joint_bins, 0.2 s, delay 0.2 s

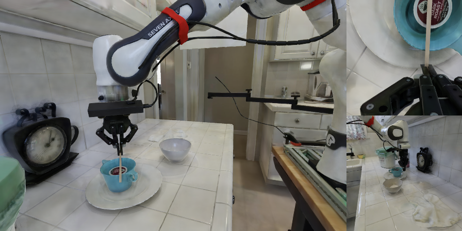R joints 16 42 -7 -86 4 128 68, 704 119 82, 0 -3 -100, 87 50 -1, 5. Camera 414 579 324, 22 -95 -24, -97 -22 -2

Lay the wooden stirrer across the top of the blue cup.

128 128 129 128 127 128 128 0
